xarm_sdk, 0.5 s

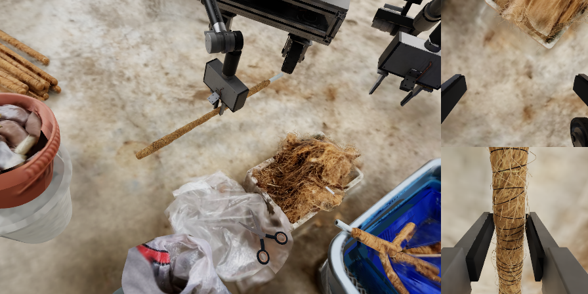R 495 -29 66, -2 -2 -100, -52 -86 3, 22. L 470 410 330, 0 0 -100, -2 -100 0, 82. Camera 1187 74 878, -56 -5 -83, -31 94 16
right.set_servo_cartesian([494.8, -29.3, 65.7, 178.5, 0.3, -31.0])
right.set_gripper_position(228)
left.set_servo_cartesian([469.8, 409.7, 329.6, 180.0, 0.0, -1.2])
left.set_gripper_position(847)

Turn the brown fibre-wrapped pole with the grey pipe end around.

right.set_servo_cartesian([518.4, -45.5, 77.4, 179.1, 0.4, -25.7])
right.set_gripper_position(0)
left.set_servo_cartesian([469.9, 409.7, 329.5, 180.0, 0.1, -1.2])
